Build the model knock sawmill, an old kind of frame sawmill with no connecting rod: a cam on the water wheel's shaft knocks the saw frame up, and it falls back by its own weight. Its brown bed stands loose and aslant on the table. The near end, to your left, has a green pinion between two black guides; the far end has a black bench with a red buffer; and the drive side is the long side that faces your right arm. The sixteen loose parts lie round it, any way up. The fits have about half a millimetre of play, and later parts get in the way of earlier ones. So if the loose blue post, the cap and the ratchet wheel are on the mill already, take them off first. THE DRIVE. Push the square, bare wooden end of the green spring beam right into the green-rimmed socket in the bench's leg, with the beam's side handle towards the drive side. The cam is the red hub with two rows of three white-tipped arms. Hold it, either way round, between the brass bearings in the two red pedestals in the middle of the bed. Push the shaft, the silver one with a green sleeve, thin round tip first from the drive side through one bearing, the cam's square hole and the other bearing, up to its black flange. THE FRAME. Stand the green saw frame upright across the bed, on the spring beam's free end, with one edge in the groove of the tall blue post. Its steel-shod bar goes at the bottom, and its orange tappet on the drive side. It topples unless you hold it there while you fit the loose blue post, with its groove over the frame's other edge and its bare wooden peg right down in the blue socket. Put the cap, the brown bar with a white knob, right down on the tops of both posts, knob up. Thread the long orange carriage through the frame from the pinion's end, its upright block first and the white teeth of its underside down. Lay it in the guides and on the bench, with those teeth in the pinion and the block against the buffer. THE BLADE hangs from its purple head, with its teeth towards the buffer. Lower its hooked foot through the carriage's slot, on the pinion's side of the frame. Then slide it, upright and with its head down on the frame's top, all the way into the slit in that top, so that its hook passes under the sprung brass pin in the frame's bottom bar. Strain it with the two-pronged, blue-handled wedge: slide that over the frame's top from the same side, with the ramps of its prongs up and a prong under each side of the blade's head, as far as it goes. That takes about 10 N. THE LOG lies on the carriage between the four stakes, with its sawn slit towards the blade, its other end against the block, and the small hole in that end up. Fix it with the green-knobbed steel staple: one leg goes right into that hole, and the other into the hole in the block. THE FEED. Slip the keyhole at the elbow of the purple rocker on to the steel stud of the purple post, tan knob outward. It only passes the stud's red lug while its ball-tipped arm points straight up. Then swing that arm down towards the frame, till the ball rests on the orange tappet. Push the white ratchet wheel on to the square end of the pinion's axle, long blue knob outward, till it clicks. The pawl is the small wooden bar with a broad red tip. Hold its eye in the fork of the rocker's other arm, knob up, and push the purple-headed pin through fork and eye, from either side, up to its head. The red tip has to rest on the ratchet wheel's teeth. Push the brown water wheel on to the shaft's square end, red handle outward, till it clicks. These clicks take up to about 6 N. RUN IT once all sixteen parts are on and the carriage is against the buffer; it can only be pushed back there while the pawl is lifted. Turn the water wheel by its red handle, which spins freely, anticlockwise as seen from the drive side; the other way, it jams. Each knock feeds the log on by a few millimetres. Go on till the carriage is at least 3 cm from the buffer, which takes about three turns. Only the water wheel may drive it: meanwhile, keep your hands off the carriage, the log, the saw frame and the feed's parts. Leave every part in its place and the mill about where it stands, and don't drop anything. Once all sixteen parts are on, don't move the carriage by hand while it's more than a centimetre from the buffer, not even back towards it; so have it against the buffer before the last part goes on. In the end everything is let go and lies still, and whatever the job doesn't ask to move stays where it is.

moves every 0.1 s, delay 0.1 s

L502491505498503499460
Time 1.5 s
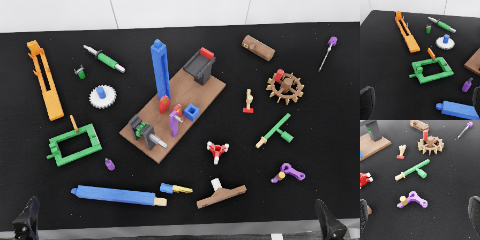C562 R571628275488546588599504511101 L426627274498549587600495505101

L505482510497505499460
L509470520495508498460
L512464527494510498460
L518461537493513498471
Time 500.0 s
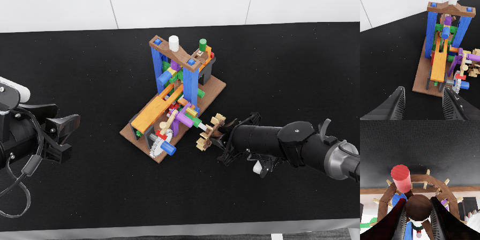C562 R523663321445573540439497421023 L455604304538564567588498453038

R496499505504501497490
R497499504507500495490
R498499503509500493490
R499499502504500497490
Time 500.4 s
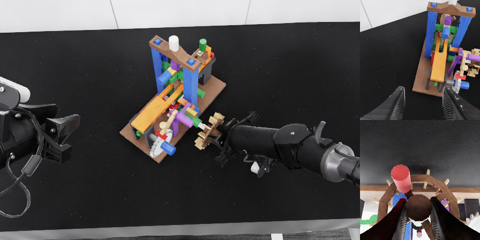C562 R521663322448573545439506421023 L455604304538564567588498453038

R500500500497500502490
R500500500492500507490
R500500500489499509490
R499500500488499510490
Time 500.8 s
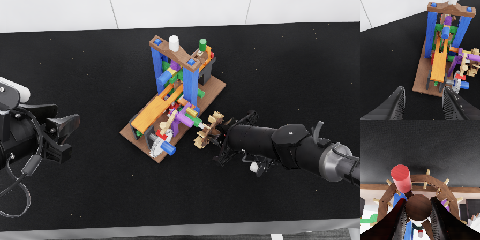C562 R521663323446573542439500421023 L455604304538564567588498453038

R499499499488500510490
R499500499488500510490
R499500499488500511490
R500499500495500505490
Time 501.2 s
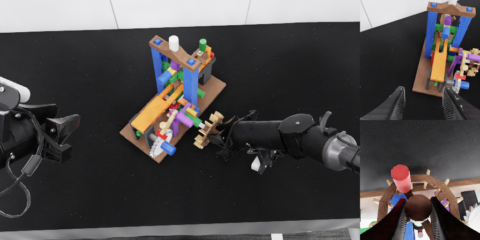C562 R521663322438572532440483422023 L455604304538564567588498453038

R500499500501500499490
R500500500506500494490
R501499500510500492490
R502499500510500492490
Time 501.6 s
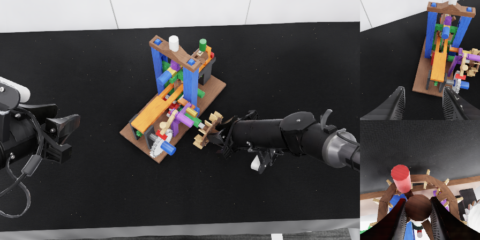C562 R521663323439572533440486421023 L455604304538564567588498453038

R502499500508500493490
R502499500505501496490
R502499500502501498490
hold
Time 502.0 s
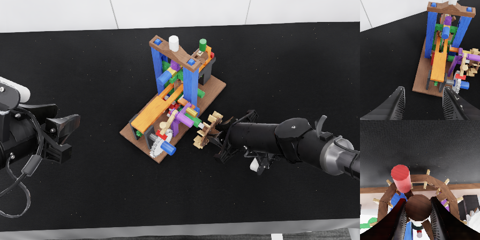C562 R521663323444573539439496420023 L455604304538564567588498453038

hold
hold
hold
R499499501
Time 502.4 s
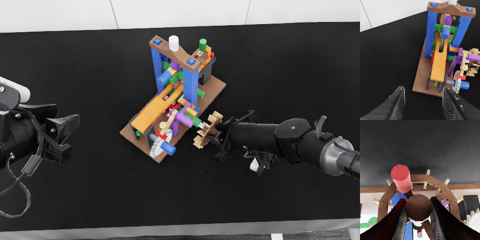C562 R521663323444573540439496421023 L455604304538564567588498453038

R496499503
R496499503
R494498505
R492499507
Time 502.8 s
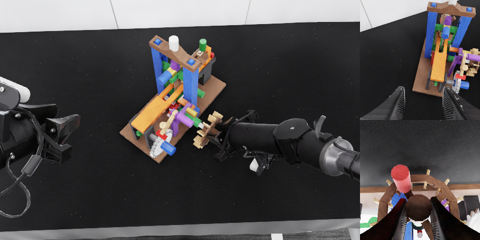C562 R521663323444573540439497421023 L455604304538564567588498453038

R492499507
R493497507501500501490
R493496507
R494496507
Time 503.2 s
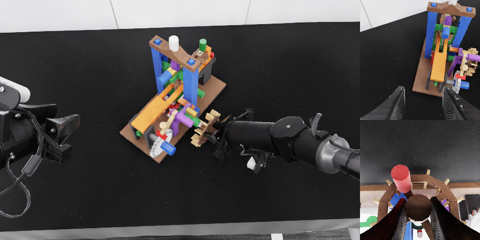C562 R519663324445573540439497421023 L455604304538564567588498453038

R493494507502500502490
R493492508502500502490
R493492508502500502490
R493492508502500502490
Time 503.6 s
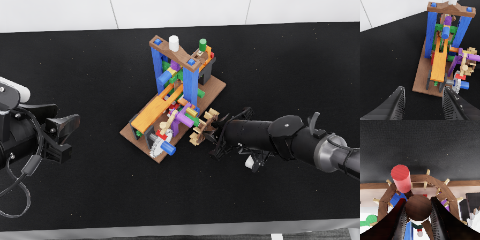C562 R518663325444573540439497421023 L455604304538564567588498453038

R493491508503500502490
R495491507503500502490
R495491507502500502490
R495491507
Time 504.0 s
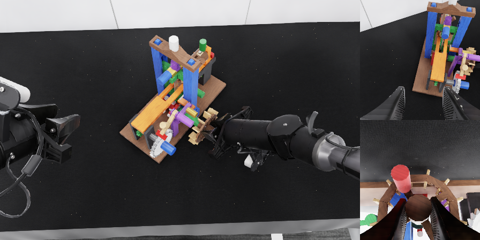C562 R518663325444573541439498421023 L455604304538564567588498453038

R495491507
R495491507502500502490
R495491507502500502490
R495491507502500502490
R495491507502500502490
R498496503501500501524
R501501498500500499524
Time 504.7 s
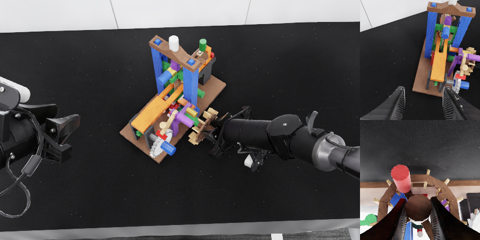C562 R518663325444573541439498421027 L455604304538564567588498453038

R503498497500500499519
R506498493
R509495491
R510494489
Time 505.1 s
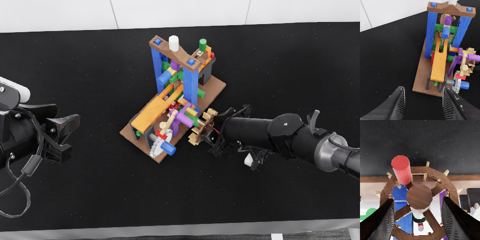C562 R518660325444572542439498421046 L455604304538564567588498453038

R515490486
R519486483
R518496485493499501500
R515509490488499502500
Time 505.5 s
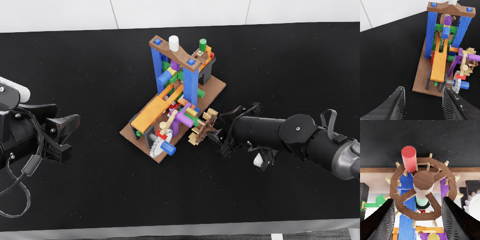C562 R524654323445571543438499422046 L455604304538564567588498453038

R515517493483498505500
R515518494480498507500
R517514494480497509486
R516509494482497510486
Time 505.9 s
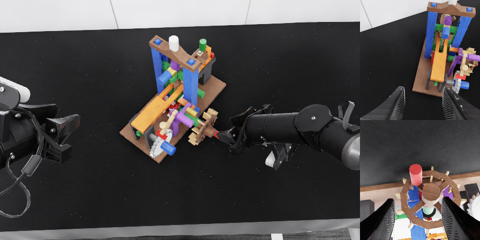C562 R529658323442575532438484424042 L455604304538564567588498453038

R512505493486497509493
R506505494488498508500
R503506495490498508500
R499508496492498506500
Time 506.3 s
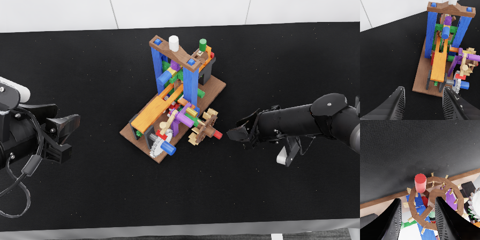C562 R533659323435573520440467427032 L455604304538564567588498453038

R495509496495498504500
R493508497497498502500
R492508497497499502500
R492509498
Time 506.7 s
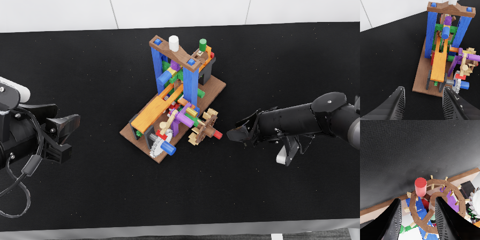C562 R532661323433572518442463428032 L455604304538564567588498453038

R494509499
R496507498
R498506498
R499505497
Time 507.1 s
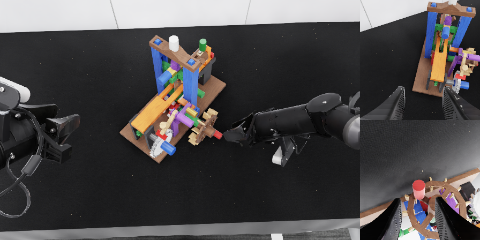C562 R531662323432572518442463428032 L455604304538564567588498453038

R499505497
R499505497
R499505497
R499504497
R499503497
R499502497
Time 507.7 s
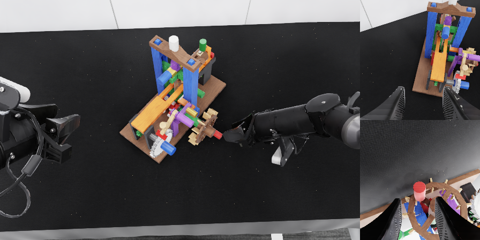C562 R531663323432572517442462428032 L455604304538564567588498453038

R500502497
R500501498
hold
hold
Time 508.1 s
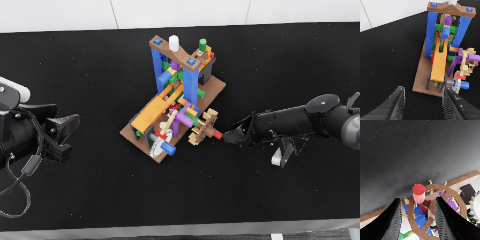C562 R531663323432572517442462428032 L455604304538564567588498453038

hold
R494506501
R490510502
R488512504500499500500
R493509505
R495507505
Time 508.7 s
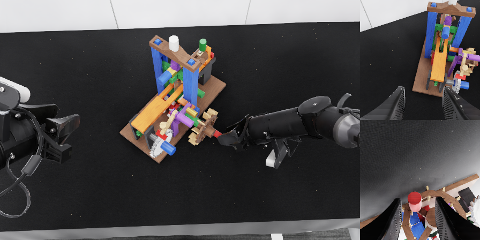C562 R527667322431571514443460428032 L455604304538564567588498453038

R495505506
R495505507
R495505507
R496503507
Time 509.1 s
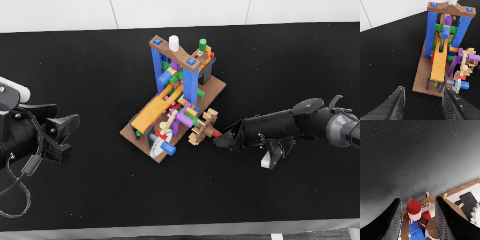C562 R526669322431572514444460428032 L455604304538564567588498453038

R496503507
R496503507
R497502507
R499500507
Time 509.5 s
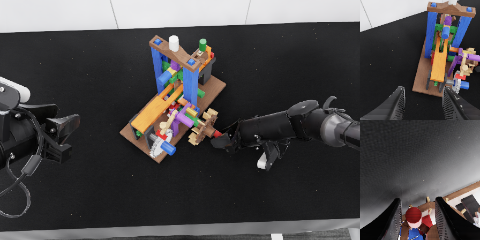C562 R524671322432572514443460428032 L455604304538564567588498453038

R500498507
R500498506
R501497506503501500495
R501498506502501500495
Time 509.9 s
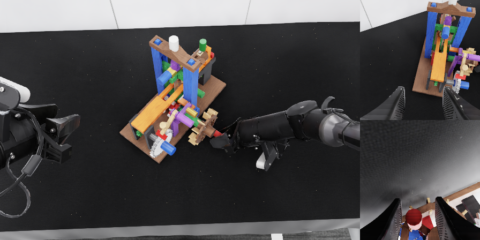C562 R524671323432571514443460428030 L455604304538564567588498453038

R501498505502500499495
R500498503501500499495
R500500501501500500495
R501501500500500500495
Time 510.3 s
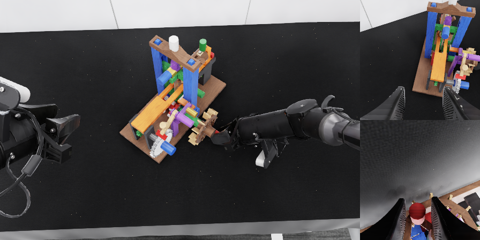C562 R524671324432571516443462427023 L455604304538564567588498453038

R500500499500500500495
R500500499500500500495
R500501499500500500495
R500501499500500500495
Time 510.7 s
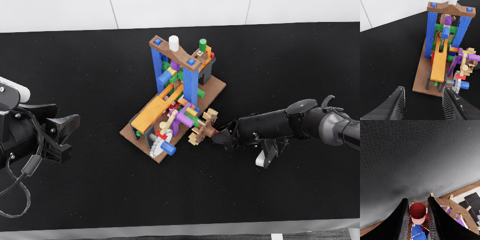C562 R524671324432571516443462427016 L455604304538564567588498453038

R500500499499500500495
R500500499499500500495
R500500499500500500495
R500500499500500500509
